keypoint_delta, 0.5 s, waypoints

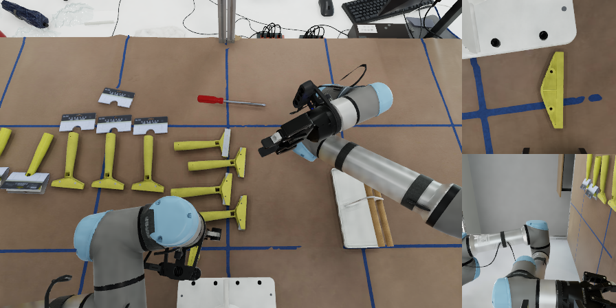R 85 512 217, -90 0 -43, 0 100 0, 48. L -80 712 49, 0 100 0, -99 0 14, 48. Camera 779, 2 93 37, 100 -2 0

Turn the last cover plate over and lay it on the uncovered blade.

R500500500500505500501496500 L489530432511499499490499502
